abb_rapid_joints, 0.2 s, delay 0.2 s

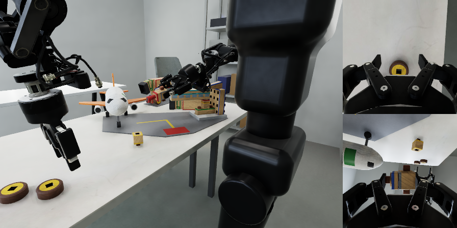R joints 52 -20 8 89 49 -5 -3, 352 72 160, 30 85 -44, -96 25 -15, 59. L joints -78 49 51 -58 132 21 -39, 301 444 63, 1 -17 -99, -100 5 -2, 76. Camera -131 587 296, 62 -73 -29, -77 -64 0
T_ROB_R: MoveAbsJ [52.5,-19.8,8.0,89.1,48.8,-4.7,-3.3], vmax, fine, tool0;
T_ROB_R: g_MoveTo 59.2;
T_ROB_L: MoveAbsJ [-78.4,49.4,51.1,-58.1,132.3,21.2,-38.7], vmax, fine, tool0;
T_ROB_L: g_MoveTo 76.3;

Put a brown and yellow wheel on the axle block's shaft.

T_ROB_R: g_MoveTo 18.9;
T_ROB_L: MoveAbsJ [-82.4,45.3,61.6,-56.7,132.8,23.2,-34.4], vmax, fine, tool0;
T_ROB_L: g_MoveTo 78.1;
